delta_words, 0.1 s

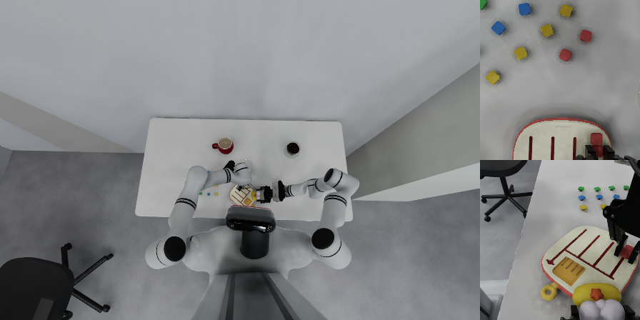R 103 1239 192, -70 71 1, 1 0 100, 53. L 13 1232 245, 4 100 0, 64 -2 76, 14. Camera 1264, 0 95 30, 100 0 0

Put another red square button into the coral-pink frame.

R right 0 tipaway 0 close 6 L left 2 away 1 tipaway 0 open 14
